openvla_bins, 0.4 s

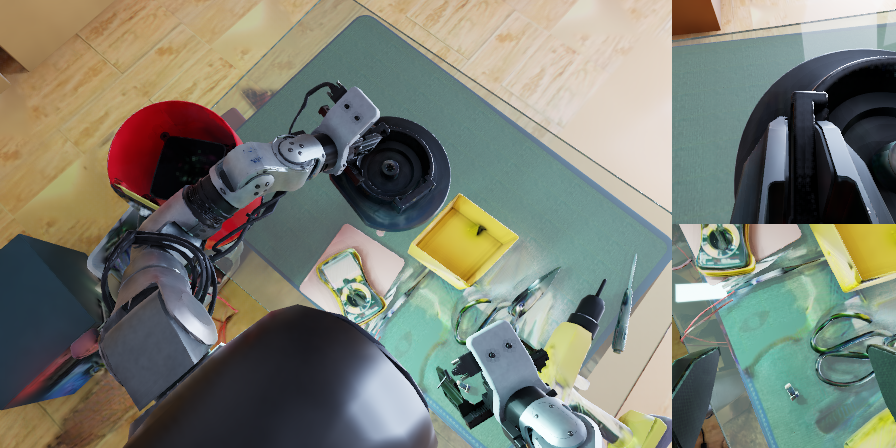R 172 168 573, -24 -22 95, 89 -43 12, 81. L 57 -132 670, 69 -34 64, 59 77 -23, 11. Camera 765, 0 -27 -96

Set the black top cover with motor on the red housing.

128 128 128 128 128 128 254 134 130 114 141 124 130 0
